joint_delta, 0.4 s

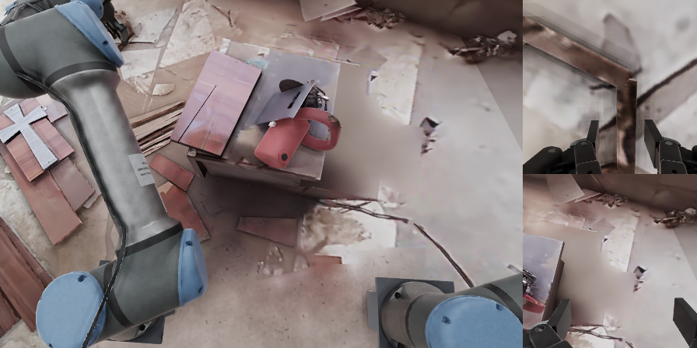R joints -71 -53 -111 -77 82 14, 373 -358 639, 50 2 -86, 3 -100 -1, 87. L joints -64 -163 -48 -59 90 58, 815 558 32, 0 0 -100, -53 -84 0, 42. Camera 74 -4 959, 29 5 -96, 6 -100 -4

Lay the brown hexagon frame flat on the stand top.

R500500500500500500501 L499499495507500499501
